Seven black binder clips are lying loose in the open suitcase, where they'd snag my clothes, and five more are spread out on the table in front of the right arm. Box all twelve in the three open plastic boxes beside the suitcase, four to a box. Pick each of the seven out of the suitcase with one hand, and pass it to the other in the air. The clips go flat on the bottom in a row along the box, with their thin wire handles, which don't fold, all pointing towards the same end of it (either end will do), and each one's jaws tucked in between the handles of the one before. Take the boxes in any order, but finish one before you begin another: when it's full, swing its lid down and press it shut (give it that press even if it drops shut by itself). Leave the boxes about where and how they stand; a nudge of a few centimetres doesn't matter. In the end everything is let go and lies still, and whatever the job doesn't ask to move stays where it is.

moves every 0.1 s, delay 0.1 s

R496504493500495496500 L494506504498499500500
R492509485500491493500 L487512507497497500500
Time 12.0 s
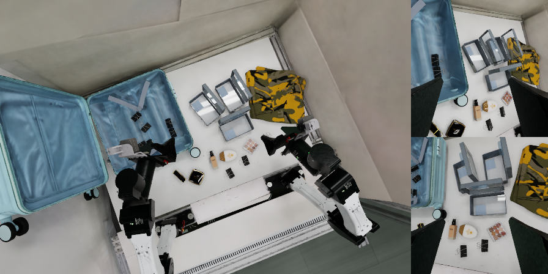C586 R560680268449548572586532539095 L461671260510542590588455512096

R485528472501478483500 L473531515492493501500
R482545463502468475500 L461548522487489501500
R484563461503458469490 L453564526482486502484
R486569462505452467490 L450573528479484503484
R487570464507447470482 L449576526478482504469
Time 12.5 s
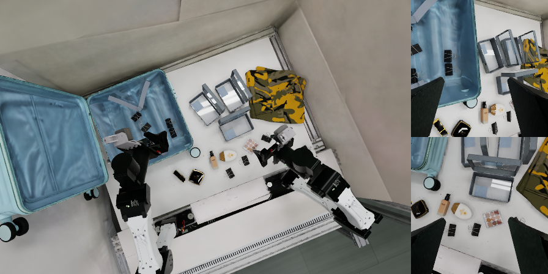C586 R554698255442564550572512569086 L448688268499557582585458530080

R486568464508443472489 L449575524477481505480
R483569464508439476483 L448572523477481506467
R480568466508437479490 L447566524477480507480
R477569466507438484493 L446560525480481507483
R475568465506439488500 L446558524481481507500
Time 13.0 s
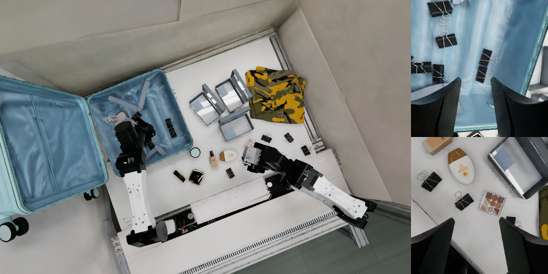C586 R552727243448584512513494599067 L431721279482580556578477558042

R476552471505450494500 L452551520484484506500
R478538478504460499500 L457543516486487506500
R481516489503475503500 L470524508491491505500
R485504495502485505500 L481506503496494504500
R490499497501491505500 L489493499499496503500
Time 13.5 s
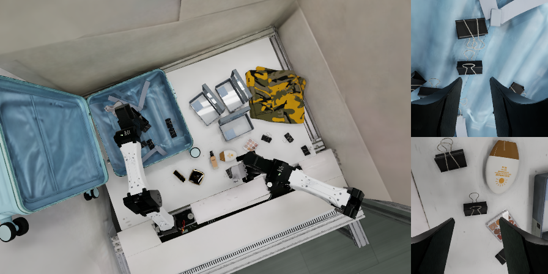C586 R548743236455589493469491595067 L418741286472588538571493570040

R493498496500494504500 L492487500501497503500
R495499496499495503500 L493487501502497502500
R496500495498496502500 L494489501501497502500
R497500496498497501500 L494489501501497502500
R499500497 L494490501501497502500
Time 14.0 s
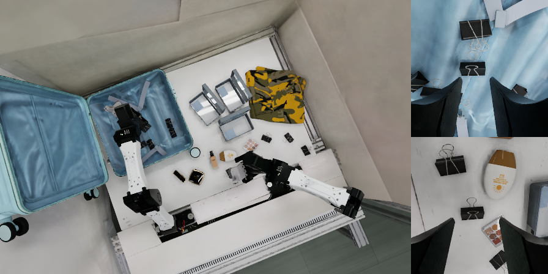C586 R546742236452588492465490593067 L418740286471588537570493571040

R500501498 L495492501
L496498499
L498501498
hold
hold
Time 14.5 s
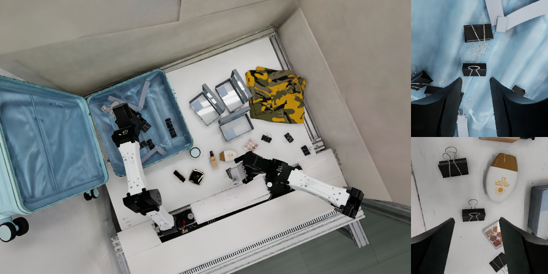C586 R546742235452587490464491593067 L416738286468587537568494573040

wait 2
R501505500
R502509501
R504520502500501501500
R505526503
R503529505
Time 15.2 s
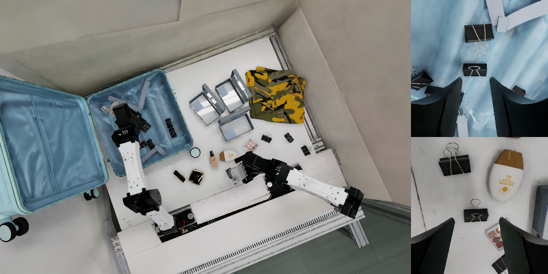C586 R548748234455588489464493593067 L416738286468587537568494573040

R500524507501501504500
R495517510502501505500
R494514509501501505500
R494508508501500504500
R494503507501500504500
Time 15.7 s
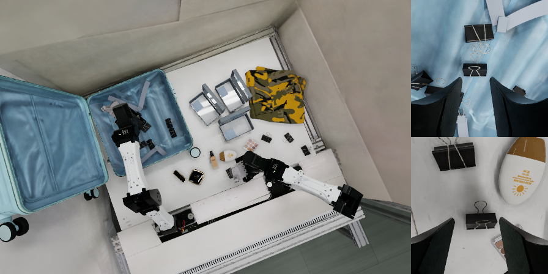C586 R549757235454588489464493593067 L416738286468587537568494573040

R495499506501500503500
R497498505501501503500
R498499504
R499499504
R499499503
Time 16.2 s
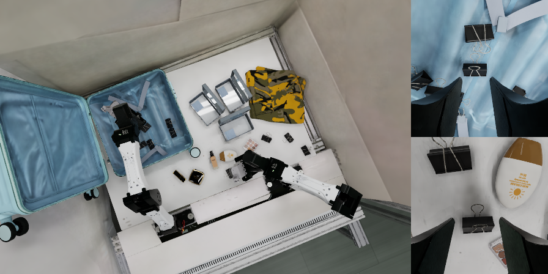C586 R548757236452587489464492593067 L416738286468587537568494573040

R500499502
hold
hold
hold
hold
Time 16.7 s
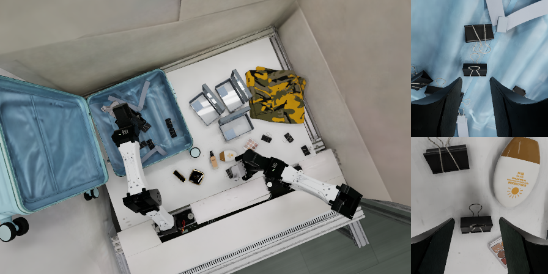C586 R548757236452587490465492593067 L416738286468587537568494573040

hold
R499499500500500500460
R499499500500500500460
R500499500500500500460
R500499500500500500479
R500499500500500500483
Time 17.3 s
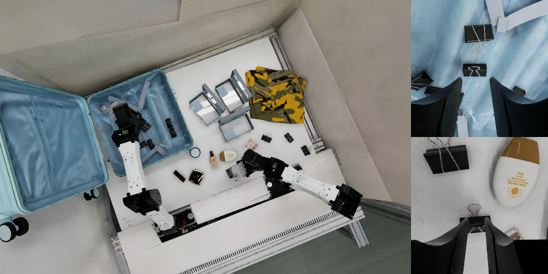C586 R548757236452587490465491593020 L416738286468587537568494573040

R500499500500500500489
R500498500500500500489
R500497500500500500489
R500488501
R500478502
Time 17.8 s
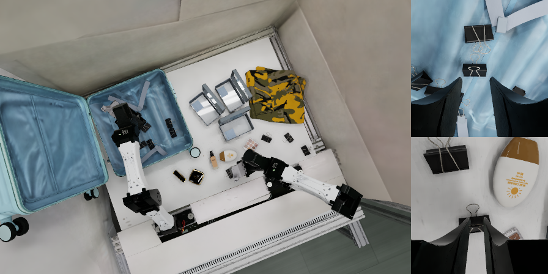C586 R548757236451587490465491593020 L416738286468587537568494573040

R498465517501499499490
R495453532502498499490
R495453554502497497490
R499463565501494494490
R502479572499492492490
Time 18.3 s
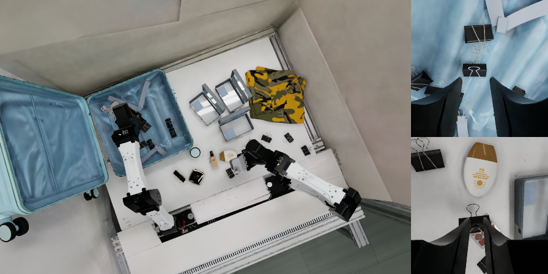C586 R546741252450586495468487594020 L416738286468587537568494573040

R503487573498489493490
R501496565497489496490
R499503557497489498490
R499506533497490499490
R499506515497492499490
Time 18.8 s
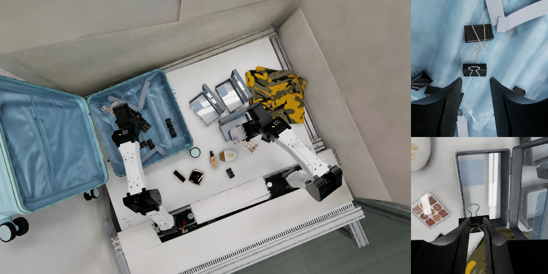C586 R546739281455589493463489592020 L416738286468587537568494573040

R499503501497494500490
R498499497498496500490
R498499498498498500490
hold
hold
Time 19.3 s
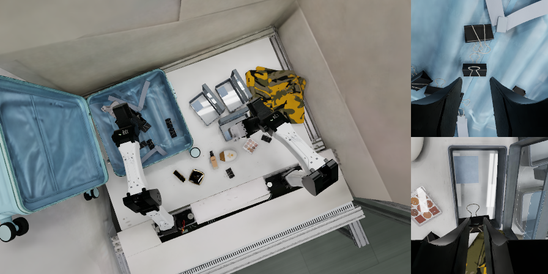C586 R546740281455589490458489590020 L416738286468587537568494573040

hold
hold
hold
R500502499
R500502499
hold
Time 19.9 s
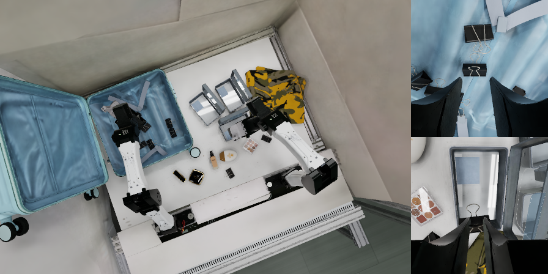C586 R546740281456589488458491590020 L416738286468587537568494573040

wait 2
R500502502500501501490
R500504503501502501490
R501512505501504502490
R503520508502506503490
R506530507501506502490
R507535505500505501490
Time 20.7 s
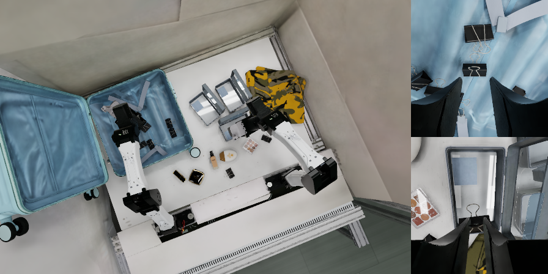C586 R547743282454588490460489591020 L416738286468587537568494573040

R506533505500504501490
R505532505500503501490
R507528504
R508524504
R507518503
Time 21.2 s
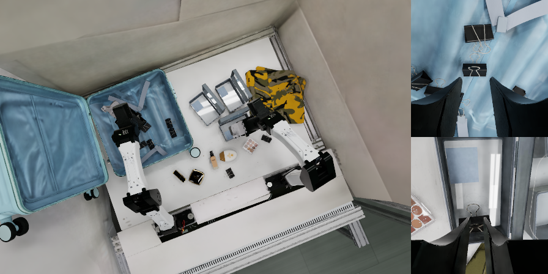C586 R549752284454588491463490592020 L416738286468587537568494573040

R506515502
R504512500
R504510498
R504509497
R504509496
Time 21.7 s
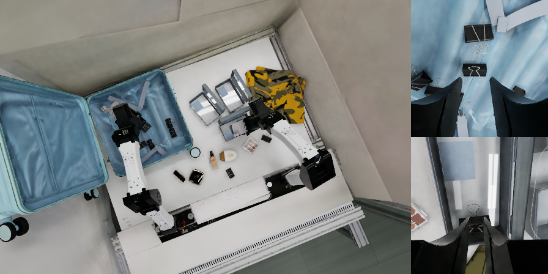C586 R549754285453588492463488592020 L416738286468587537568494573040

R504509496
R504509496
R504508496
R502504499
hold
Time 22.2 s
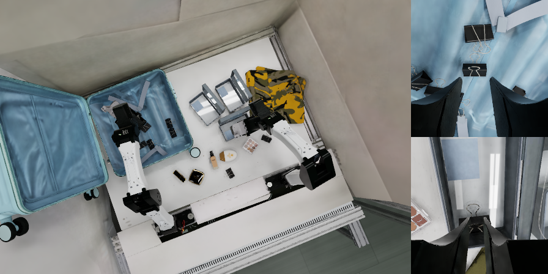C586 R550756284453588491463490592020 L416738286468587537568494573040

hold
hold
hold
hold
R500500500500500500516
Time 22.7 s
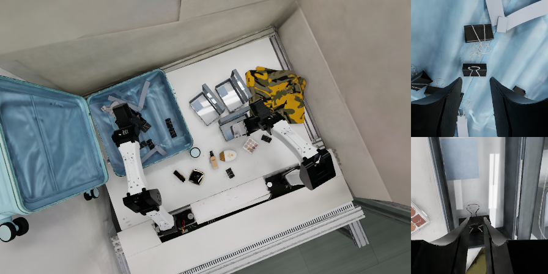C586 R550756284453588492463489592020 L416738286468587537568494573040

R500500500500500500516
R500500499500500500515
R500499499
R499494499502500501500
R499490499503500502500
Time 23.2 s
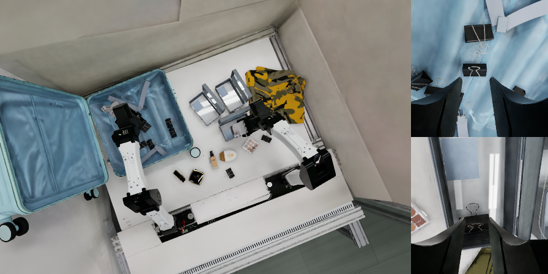C586 R550756284453588492463489592035 L416738286468587537568494573040

R497478498507500504500
R496465497510499506500
R497456492511506507500
R498453487511512507500
R510462477504528504500
R519469473499541501500
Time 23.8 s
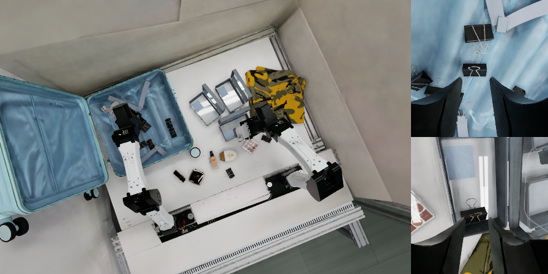C586 R551745280447584503471478593035 L416738286468587537568494573040

R532473478494554501500
R540474485492562502500
R546477492490567503510
R550482494487569504510
R554487496485571505514
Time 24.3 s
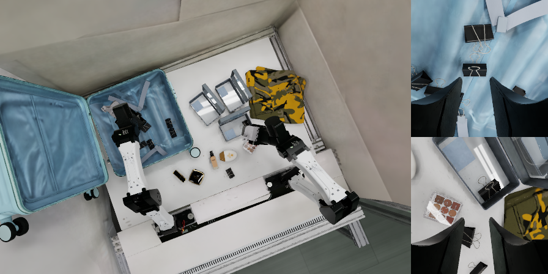C586 R561735272452583528531486594044 L416738286468587537568494573040

R556491496485571506508
R555493495486570507513
R554494494487569507508
R553496494488569507512
R553498493488569507507
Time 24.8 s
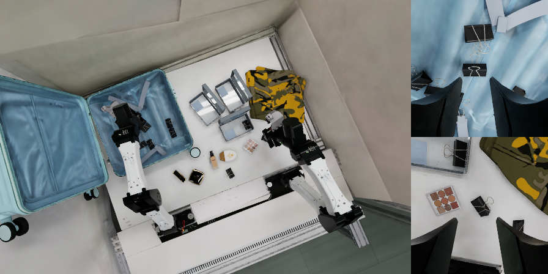C586 R578733270473587541590507544060 L416738286468587537568494573040

R553501492490569507506
R553504491491569507500
R552510488492568505500
R551518484492567504500
R542522483493557501500
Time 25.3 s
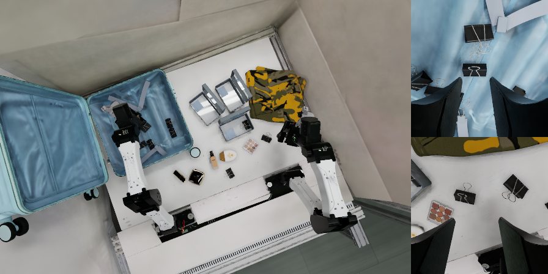C586 R595736268497592539592518465065 L416738286468587537568494573040

R535520484494547500500
R523510491498531498500
R516503496500520496500
R511499498501511495500
R509498498501507495500
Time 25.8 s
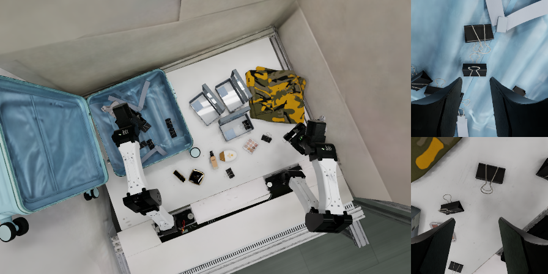C586 R601741265507595532573517433065 L416738286468587537568494573040

R509498498501505495500
R509499498501505495500
R508499498501504495500
R506499498501503496500
R504500498500501497500
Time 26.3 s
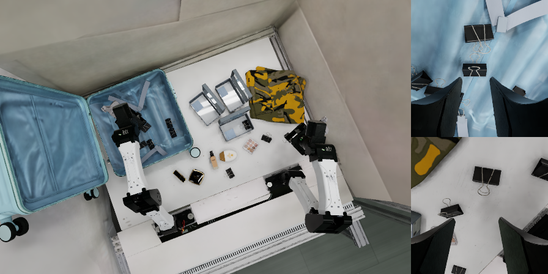C586 R603741265512594532570516430065 L416738286468587537568494573040

R501500499
hold
hold
hold
hold
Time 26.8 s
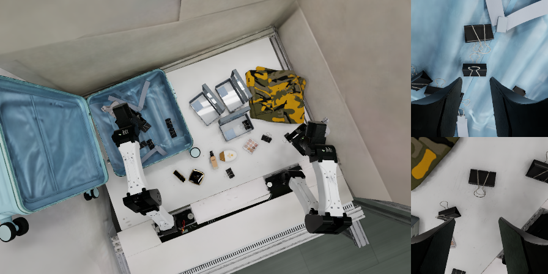C586 R604741265514594532570514430065 L416738286468587537568494573040

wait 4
R500505502
R502510503
R504521505
R506529510502499501500
R506530513503498501500
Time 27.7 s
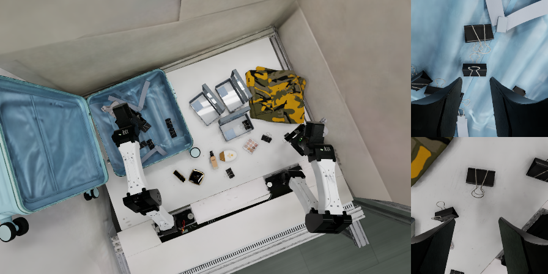C586 R604746264513595529570512429065 L416738286468587537568494573040

R507527516505499501500
R505521518506498501500
R504518518506498501500
R503512516506498501500
R503507514505499500500
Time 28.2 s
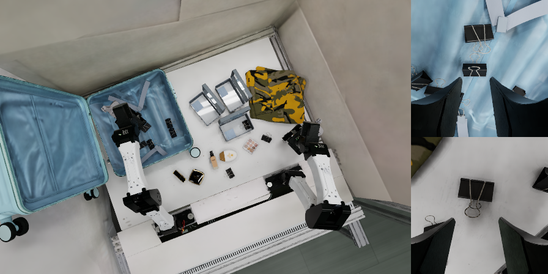C586 R605756265513595529570512430065 L416738286468587537568494573040

R503502511505499500500
R502500509504499500500
R502500507
R502500505
R502500505
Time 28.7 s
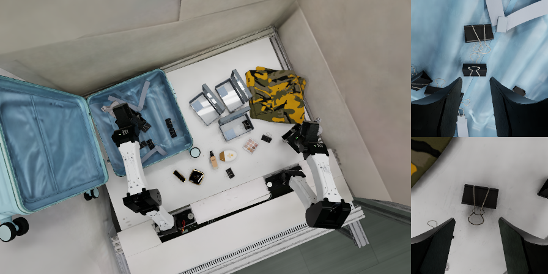C586 R605756267513594532570514430065 L416738286468587537568494573040

R502500504
R501500503
hold
hold
hold
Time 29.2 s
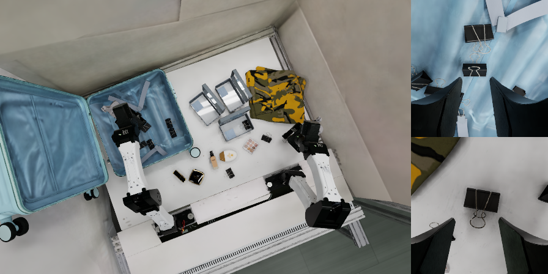C586 R606756268513593534571515431065 L416738286468587537568494573040

hold
hold
R500501499499501500460
R500501499499501500460
R500500499500501500460
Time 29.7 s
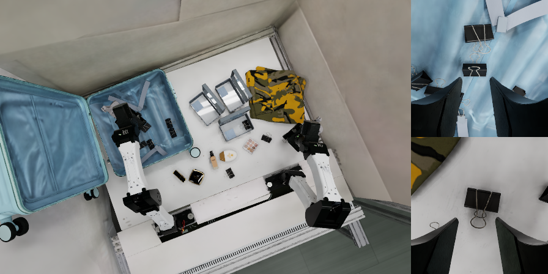C586 R606756268512594533571515431027 L416738286468587537568494573040

R500499499500501500480
R500499499500501500485
R500499499500501500488
R500497500500500500488
R500496500500500500488
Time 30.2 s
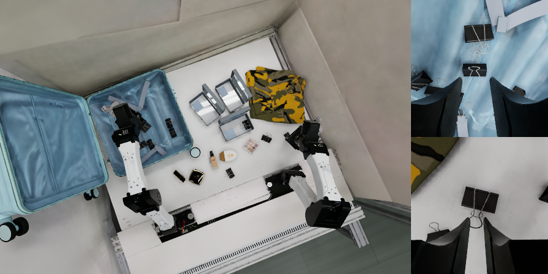C586 R606756268512594533571515431021 L416738286468587537568494573040

R499485500
R497474500
R483458503499502502490
R469444509501503503490
R446443512499506505490
R433451509496510505490
R424466505492514505490
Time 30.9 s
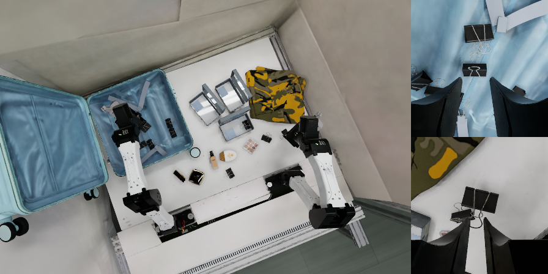C586 R591739272507594534571520433021 L416738286468587537568494573040

R422477505492518503490
R421485507494520501490
R420488511497521500490
R421495514499520499490
R422500515501519498490
